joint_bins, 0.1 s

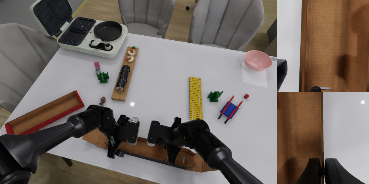R joints 34 103 -72 6 49 -58, 311 -59 62, 12 22 -97, 99 -2 12, 2. L joints -25 103 -62 -23 47 82, 293 95 42, -1 -30 -95, -100 3 0, 82. Camera 105 -3 695, 54 12 -83, 22 -97 0

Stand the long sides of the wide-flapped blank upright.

128 128 128 128 128 128 0 127 128 127 130 128 126 255
